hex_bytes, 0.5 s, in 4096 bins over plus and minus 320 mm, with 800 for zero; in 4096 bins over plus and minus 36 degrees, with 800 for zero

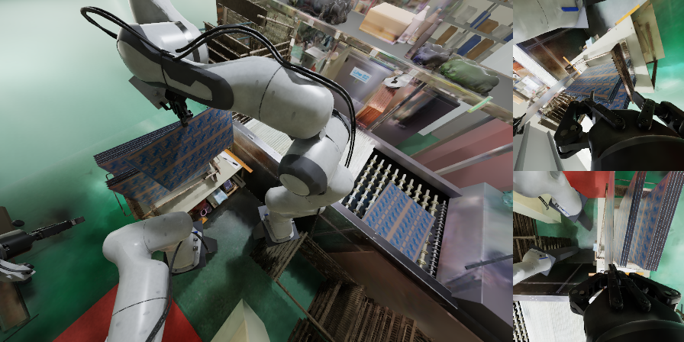R -238 460 439, -6 99 -10, -72 2 69, 3. L -623 667 87, 32 72 61, -88 47 -10, 87. Camera 1104, 11 88 46, 99 -12 0

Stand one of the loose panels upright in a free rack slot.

A718938D47EF80B8B1FFF800800800800800800000
